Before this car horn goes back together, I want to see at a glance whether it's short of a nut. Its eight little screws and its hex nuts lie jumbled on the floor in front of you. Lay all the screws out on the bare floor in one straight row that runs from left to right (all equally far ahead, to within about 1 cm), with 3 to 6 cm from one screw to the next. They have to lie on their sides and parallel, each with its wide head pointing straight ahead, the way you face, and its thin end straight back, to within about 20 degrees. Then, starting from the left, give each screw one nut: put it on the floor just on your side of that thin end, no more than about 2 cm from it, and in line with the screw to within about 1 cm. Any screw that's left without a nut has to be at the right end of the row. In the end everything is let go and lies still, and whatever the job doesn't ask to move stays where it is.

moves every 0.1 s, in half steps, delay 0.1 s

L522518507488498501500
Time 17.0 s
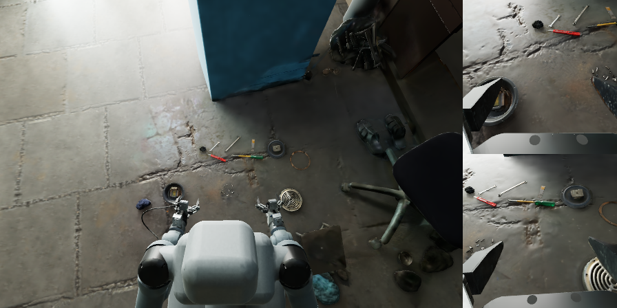C571 R548834309489559580599498515102e573756166 L441837306511561579599501485102e419757165

L547536513476498499500
L555524525480498497500e499556548
L552526525482498499500e493558556
L557534521476498501500
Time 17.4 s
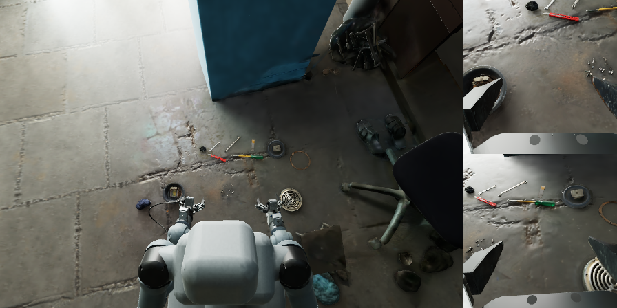C571 R548834309489559580599498515102e573756166 L448843308509572569599499487102e420765171

L553532519478498499500
L555528525480498499500e401550620
L553538521476498501500e334544680
L549540515474502505500e366538678
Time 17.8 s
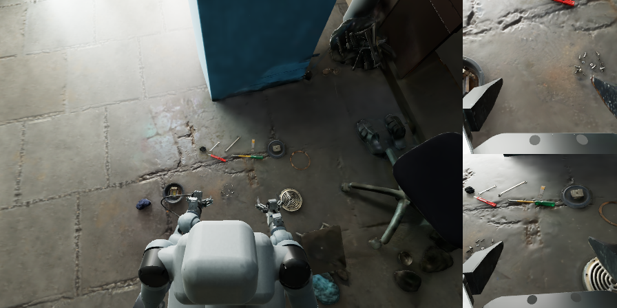C571 R548834309489559580599498515102e573756166 L458850312508581558600496492102e416776187

L553546515472502508500e430538674
L555542525474502505500
L549534523480500503500
L545534523480498503500
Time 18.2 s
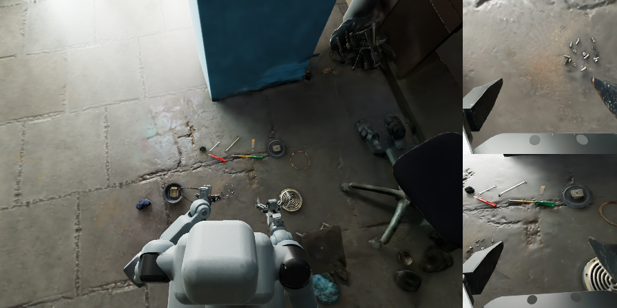C571 R548834309489559580599498515102e573756166 L469858314506591541600497493102e403783218

L553542519474496503500e531522614
L546534525480498503500e534516602
L544534526480498505500
L543540518476496505500
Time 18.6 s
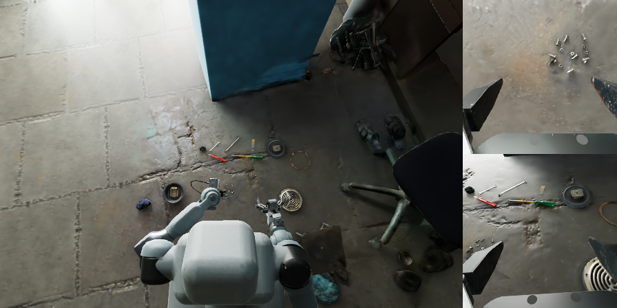C571 R548834309489559580599498515102e573756166 L479865317504597525600497496102e409787237

L545534519478496503500e547504585
L517522515488498505500e512492565
L513518513492500504500
L519520509488500503500
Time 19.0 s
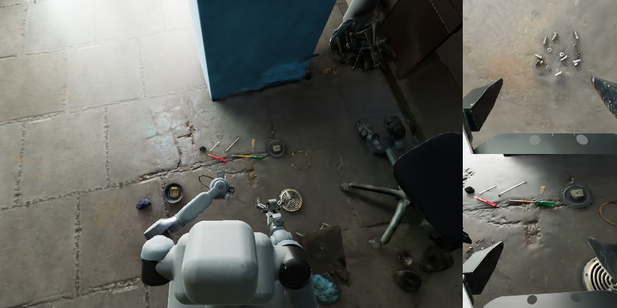C571 R548834309489559580599498515102e573756166 L486871319502599513600498498102e417788251

L521518509488498501500e515490555
L515514509492498502500e501484558
L505512512494500504500
L508512508
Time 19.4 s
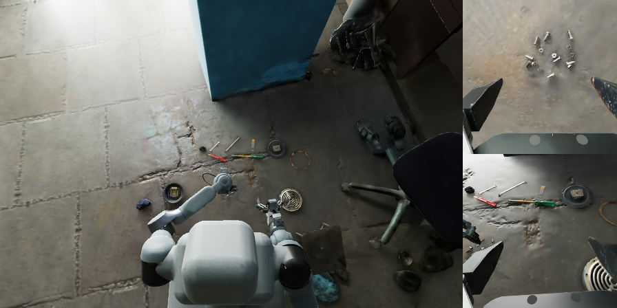C571 R548834309489559580599498515102e573756166 L490874320501600505600499500102e420786260

L510510505496500502500e500484540
L510510503494500502500e497480550
L505508512496500502500
L502506508
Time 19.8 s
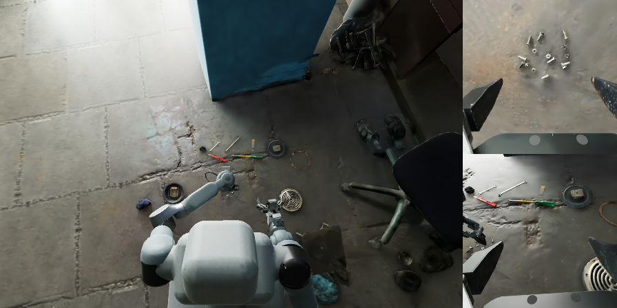C571 R548834309489559580599498515102e573756166 L493876321500600502600500500102e421784267

L504502502e497488524
Le493488522
L494500506
hold
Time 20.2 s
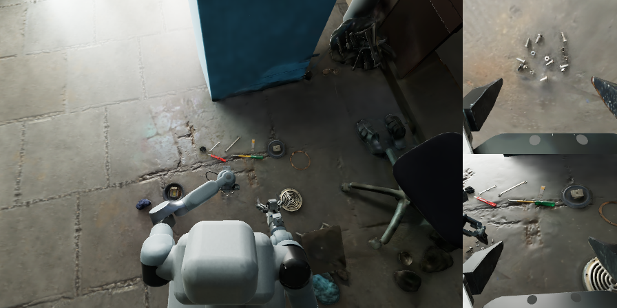C571 R548834309489559580599498515102e573756166 L493876322500600501600500500102e421783270

hold
hold
hold
L502502500498484500460
L502504498498466500460
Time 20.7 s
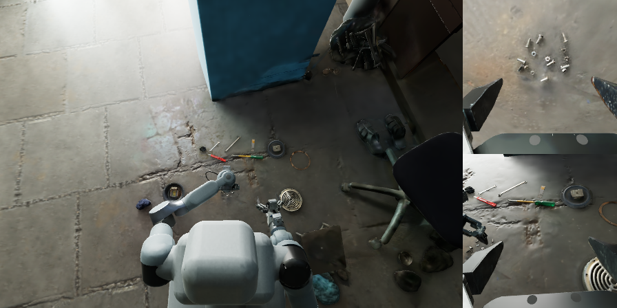C571 R548834309489559580599498515102e573756166 L493877322500600501600500502097e421783270

L506510496500460500460
L506514494500460500460e502498506
L506518494498462500460e499494512
L498516502500468502473
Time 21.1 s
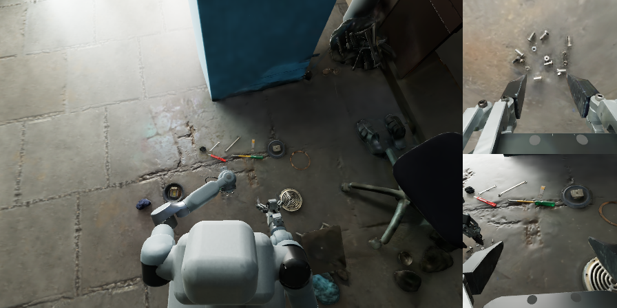C571 R548834309489559580599498515102e573756166 L494879321500600500595500530041e423784268

L500514500500476500488
L506514496500482498500
L502514498500482500500e499496510
L504516496498480500500e499494514
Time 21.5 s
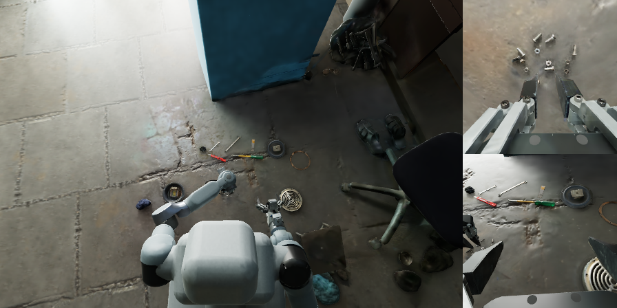C571 R548834309489559580599498515102e573756166 L494882321500600501589500546021e424784268

L500514502500482502500
L498510500500488500500
L504504498
Le496494508
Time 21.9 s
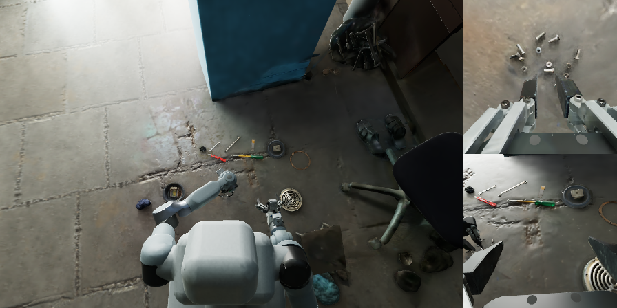C571 R548834309489559580599498515102e573756166 L494884322500600500584500555021e424783270

Le497494510
hold
hold
hold
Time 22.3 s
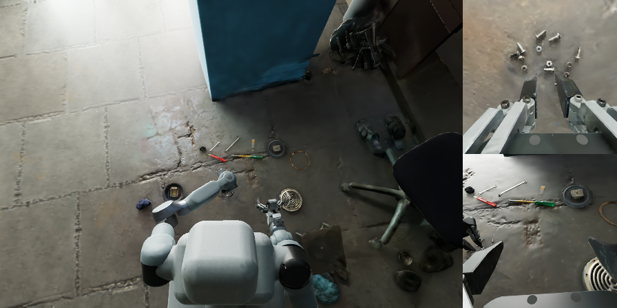C571 R548834309489559580599498515102e573756166 L495884321500600500583500555021e424783271

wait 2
L504500502
L508502504
L508506504
L506512502e501490518
L500514500e497488520
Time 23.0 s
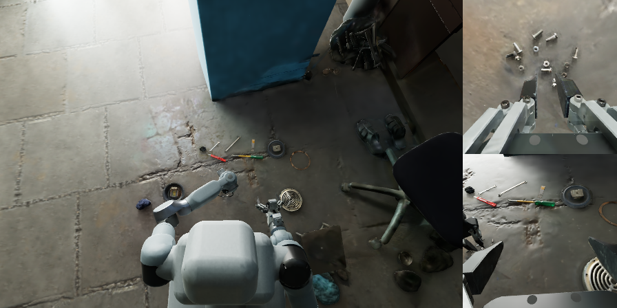C571 R548834309489559580599498515102e573756166 L496885321500600500583500556021e425783271

L494514504
L496516502
L500510500
L504502500
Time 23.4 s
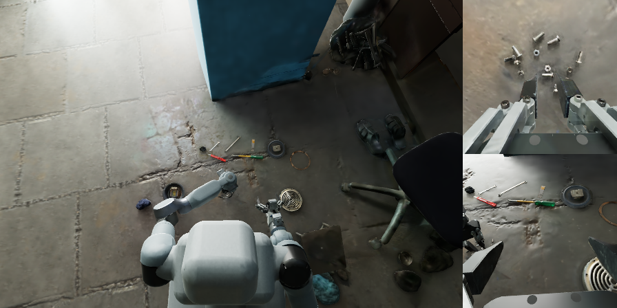C571 R548834309489559580599498515102e573756166 L495888322500600500583500556021e425782273

hold
hold
hold
L500502500
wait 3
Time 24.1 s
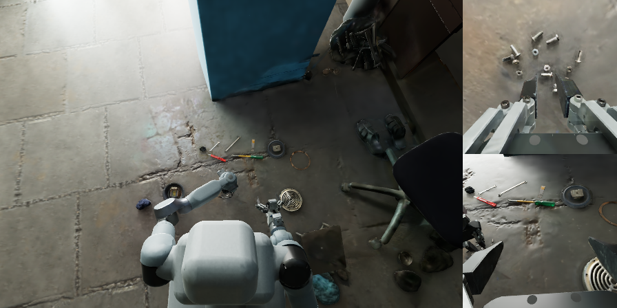C571 R548834309489559580599498515102e573756166 L495888322500600500583500555021e425782274

hold
hold
L500502500
L500504500
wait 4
L502502500
L500504500
hold
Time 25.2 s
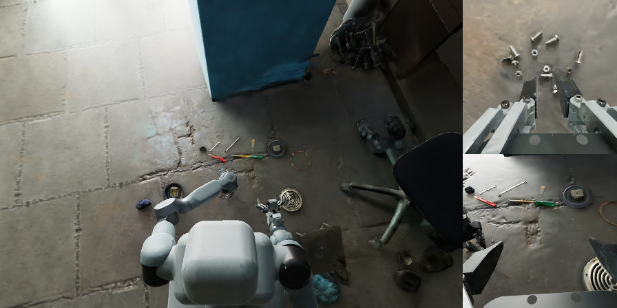C571 R548834309489559580599498515102e573756166 L496889322500600500583500555021e425782274

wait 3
L500502498
L500504498
hold
hold
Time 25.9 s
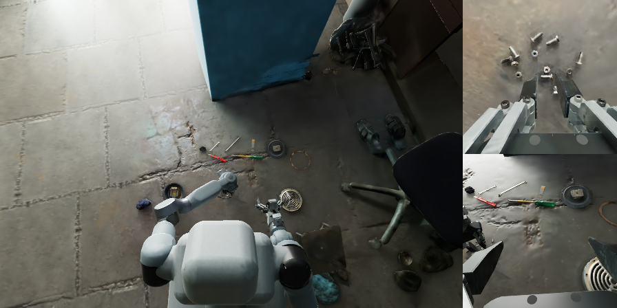C571 R548834309489559580599498515102e573756166 L496889322500600500583500555021e425782274

hold
hold
hold
L500504498
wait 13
L500502498500500500495
L500500498500500500495
L498500498500500500494
L498500498500500502494
L498500498500500502494
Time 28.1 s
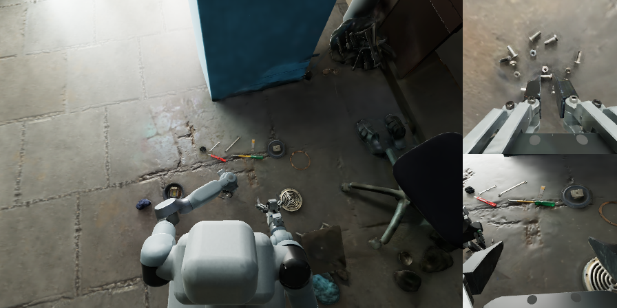C571 R548834309489559580599498515102e573756166 L496889322500600501583499555015e426782273

L498500498500500500495
L496500500498500500495
L498500500498500500495
L498500500500500500507
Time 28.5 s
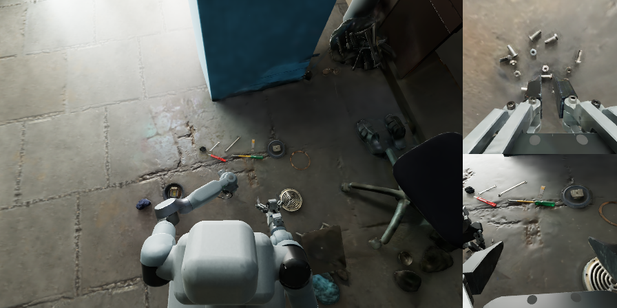C571 R548834309489559580599498515102e573756166 L496889322500600500583500555014e426782273

hold
hold
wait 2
L500480500
L500460500
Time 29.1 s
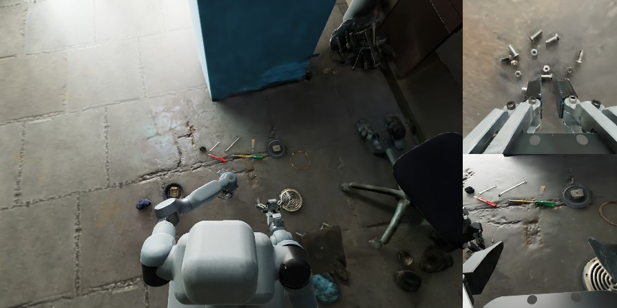C571 R548834309489559580599498515102e573756166 L495889322500600500583500555014e425782273

L478466493500486500500
L453480489502470498500
L455494485500476500500
L457494480500476498500e455494483
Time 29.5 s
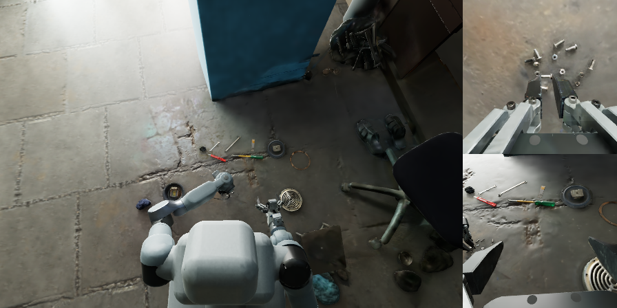C571 R548834309489559580599498515102e573756166 L488885320499600501576501565014e418782270

L455490483500470496500e449492477
L451496487500478500500
L461496484500478498500
L453492483500470498500
